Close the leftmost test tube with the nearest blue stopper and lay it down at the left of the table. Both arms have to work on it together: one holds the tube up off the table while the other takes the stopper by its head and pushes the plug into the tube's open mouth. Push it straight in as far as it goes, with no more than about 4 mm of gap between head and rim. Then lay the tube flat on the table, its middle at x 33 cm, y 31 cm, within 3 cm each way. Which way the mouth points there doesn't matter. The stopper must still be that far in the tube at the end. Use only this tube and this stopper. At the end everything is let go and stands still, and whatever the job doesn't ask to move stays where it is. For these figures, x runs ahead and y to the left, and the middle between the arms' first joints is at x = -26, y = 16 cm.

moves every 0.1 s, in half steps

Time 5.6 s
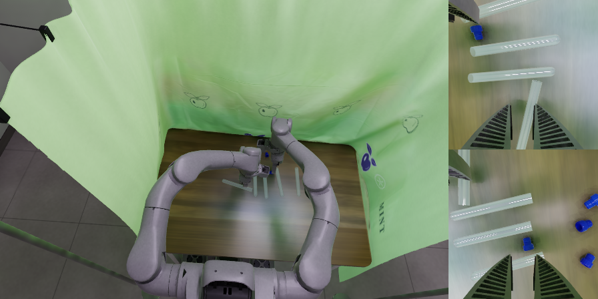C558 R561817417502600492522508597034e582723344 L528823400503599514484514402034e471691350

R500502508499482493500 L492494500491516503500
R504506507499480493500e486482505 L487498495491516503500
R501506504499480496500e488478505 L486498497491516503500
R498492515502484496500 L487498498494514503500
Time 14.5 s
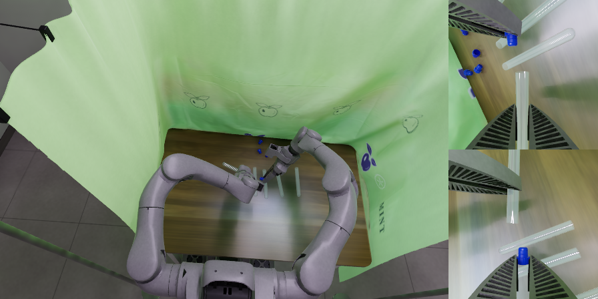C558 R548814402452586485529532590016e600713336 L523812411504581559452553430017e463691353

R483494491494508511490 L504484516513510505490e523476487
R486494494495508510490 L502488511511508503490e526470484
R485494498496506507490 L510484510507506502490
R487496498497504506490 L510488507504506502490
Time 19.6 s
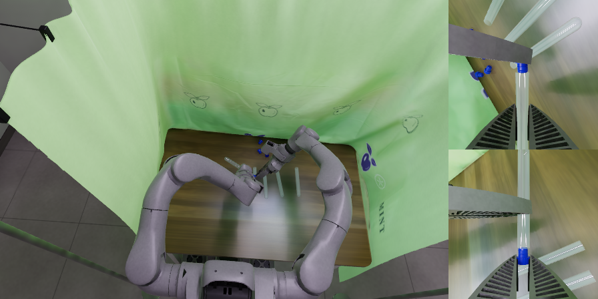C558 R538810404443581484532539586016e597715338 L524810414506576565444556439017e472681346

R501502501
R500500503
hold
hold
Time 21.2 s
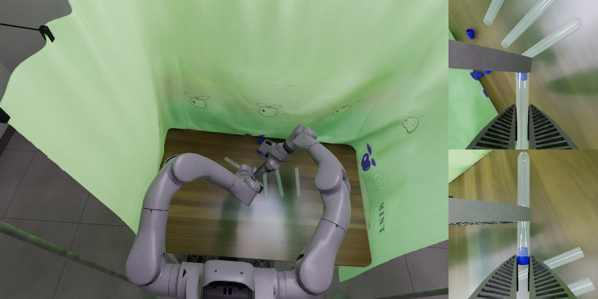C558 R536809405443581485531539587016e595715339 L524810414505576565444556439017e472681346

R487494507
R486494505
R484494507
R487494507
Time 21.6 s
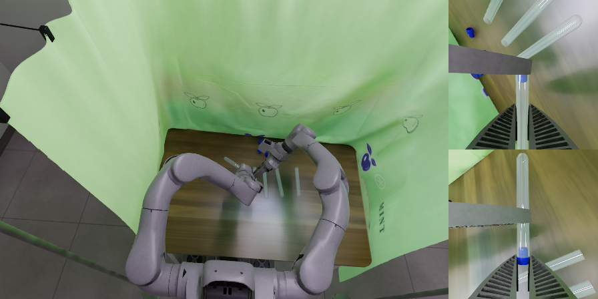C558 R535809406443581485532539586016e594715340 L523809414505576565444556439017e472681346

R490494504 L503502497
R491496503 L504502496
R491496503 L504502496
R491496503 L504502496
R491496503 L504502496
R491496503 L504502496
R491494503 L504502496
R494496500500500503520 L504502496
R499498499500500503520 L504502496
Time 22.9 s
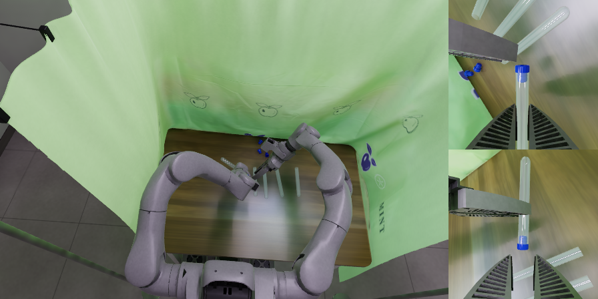C558 R538805405441580485531539586034e597713338 L517812414504582558442549435017e471676344

R545472496503502497500 L433504516480500505490
R541474494 L436504516477500505490
R540476496506502497500 L429510514474498505490
R533480497 L441506516479498503490
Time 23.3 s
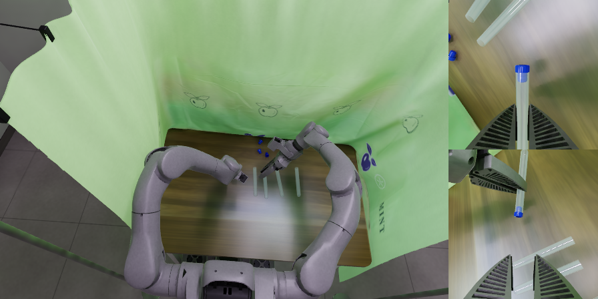C558 R545801404442580487532537587034e602709335 L504815416501590543440535428017e464672345

R531480498 L442512513477498502490e458504514
R533482497503502497500 L436520513473500503490e455516520
R528486495 L442520511477498502490
R527486497 L446528507477498502490
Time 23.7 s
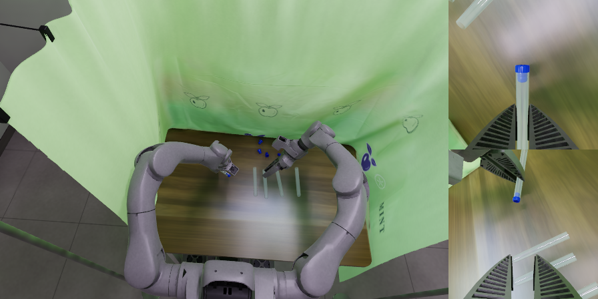C558 R549797404442581489533535588034e605706332 L494818418499596528440522423017e457674347

R527486497503502497500 L440536506473498503490
R523488495 L446534507476498503490
R520490498 L459536506483500502490
R517494498 L466538502486500502490
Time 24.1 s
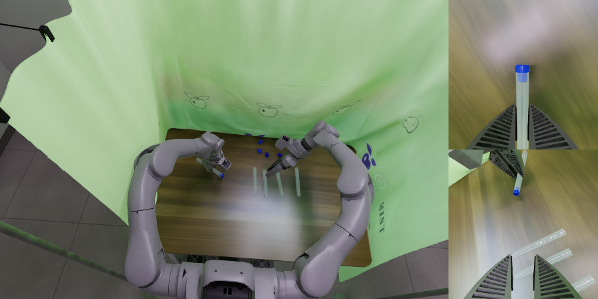C558 R552795403443581491534534588034e607704330 L486824420498599516439511421017e455681351

R516494496 L472536499486500502490
R514496498 L476530498489500502490
R511498498501500499500 L479526498491500503490
R511498498e504484493 L482522498493500501490
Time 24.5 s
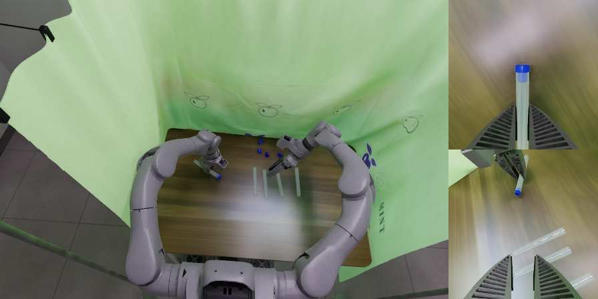C558 R553794403443582491534534588034e608703330 L482829420497600508439505421017e455688353

R511498498 L483518499494500503490
R504494502 L485514498
R504496502 L487512498496500501490
L489512497
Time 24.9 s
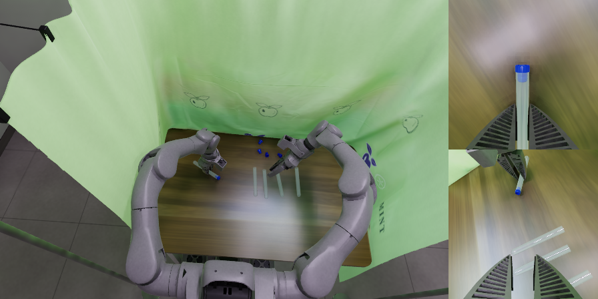C558 R554794403443582491534533588034e608702329 L481832420497600505439503421017e456691354

L489514497
R504498499 L489514497497498503490
R504498499 L490508501
L493504498
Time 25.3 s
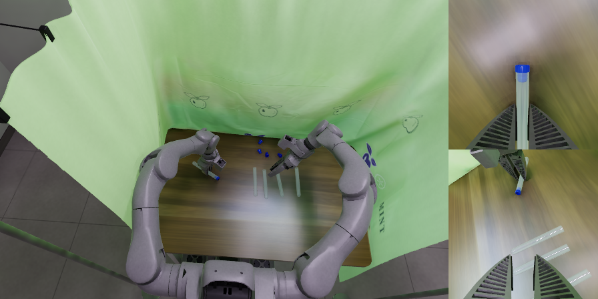C558 R554794403443582491534533588034e608702329 L480833420497600505439502420017e456693355

L496502496
L496502496
L494502497
L494502497
L496502498
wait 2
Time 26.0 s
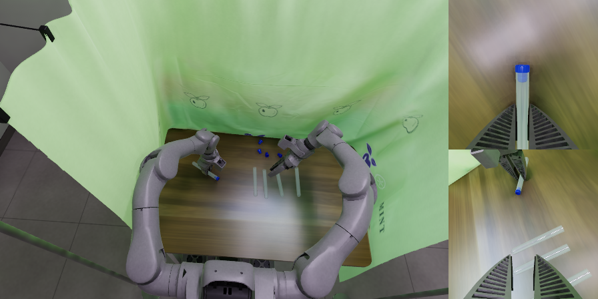C558 R555794403443582491534533588034e608702329 L479834420496600504440501420017e456693355

hold
L499500499500500500514
L499500499500500500505
L500500500500500500514
L500498503500500500509
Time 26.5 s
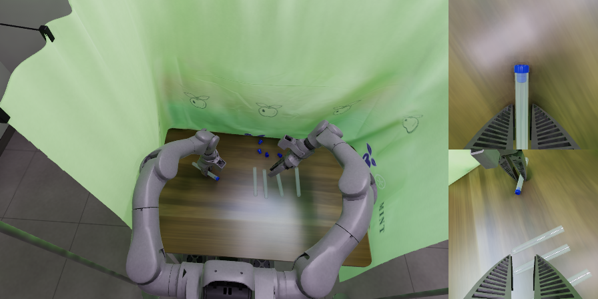C558 R554794403443582491534533588034e608702329 L479834419496600504439501420025e456693355

L501486501500500500510
L501476499500502500506
L503452500500500500506
L504434502
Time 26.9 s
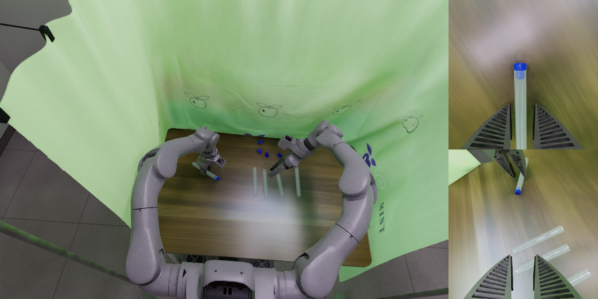C558 R554794403443582491534533588034e608702329 L478830419495600504439500421035e456690354

L507428502501500499505
L507430502
L506456500
L504480502e487492498
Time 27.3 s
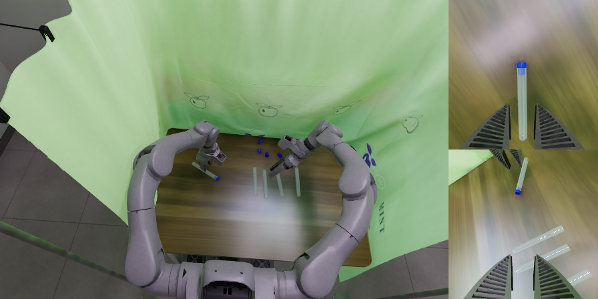C558 R555794403443582491534533588034e608702329 L479818419496600504438501421038e454682352

L503496500
hold
hold
hold
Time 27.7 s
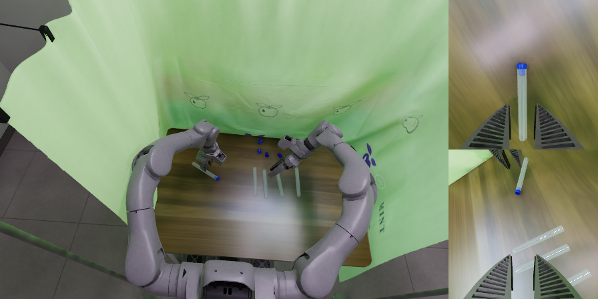C558 R555794403443582491534533588034e608702329 L479818419496600504439501421038e453682352

hold
hold
hold
hold
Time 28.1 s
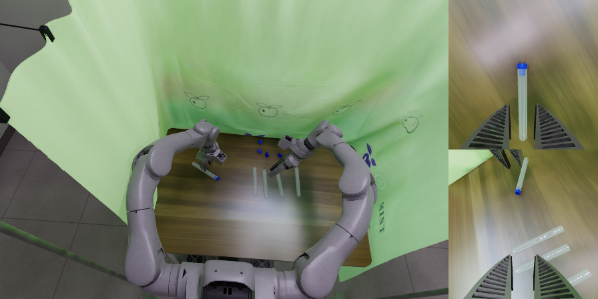C558 R555794403443582491534533588034e608702329 L479818419496600504439501421038e453682352

hold
hold
hold
hold
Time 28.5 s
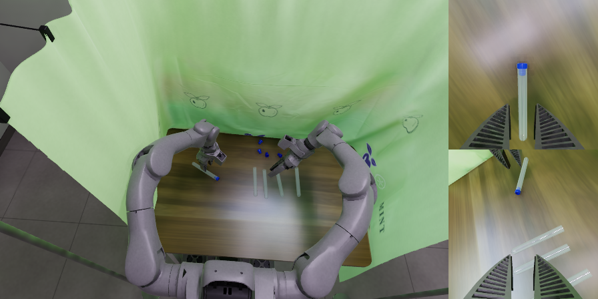C558 R555794403443582491534533588034e608702329 L479818419496600504439501421038e453682352

hold
hold
hold
hold
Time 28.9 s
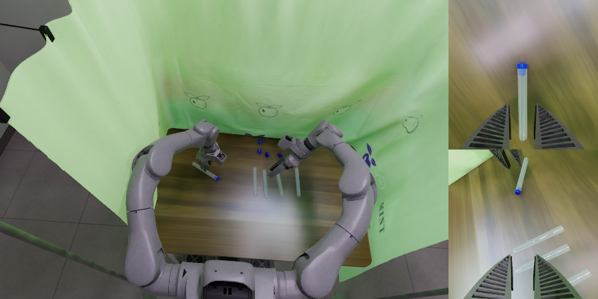C558 R555794403443582491534533588034e608702329 L479818419496600504439501421038e453682352

done
